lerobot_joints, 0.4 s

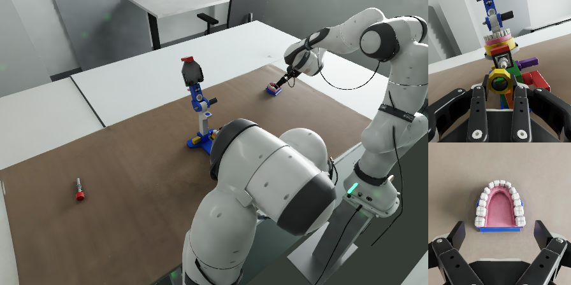R joints -14 14 2 -125 44 163 -65, 641 -538 56, 48 13 -87, 25 -97 0, 87. L joints 54 -9 -144 -152 93 97 -144, 297 45 109, 100 0 -3, -1 -96 -28, 34. Camera -175 522 868, 57 -42 -70, -59 -81 0
{"right_j1.pos": -14.0, "right_j2.pos": 14.4, "right_j3.pos": 1.9, "right_j4.pos": -125.2, "right_j5.pos": 44.2, "right_j6.pos": 163.1, "right_j7.pos": -65.0, "right_grip.pos": 99, "left_j1.pos": 54.4, "left_j2.pos": -8.7, "left_j3.pos": -143.7, "left_j4.pos": -151.6, "left_j5.pos": 92.8, "left_j6.pos": 96.6, "left_j7.pos": -143.8, "left_grip.pos": 39}

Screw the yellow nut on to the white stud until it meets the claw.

{"right_j1.pos": -14.0, "right_j2.pos": 14.4, "right_j3.pos": 1.9, "right_j4.pos": -125.2, "right_j5.pos": 44.2, "right_j6.pos": 163.1, "right_j7.pos": -65.0, "right_grip.pos": 100, "left_j1.pos": 53.7, "left_j2.pos": -9.0, "left_j3.pos": -143.4, "left_j4.pos": -150.1, "left_j5.pos": 92.9, "left_j6.pos": 95.2, "left_j7.pos": -143.8, "left_grip.pos": 0}
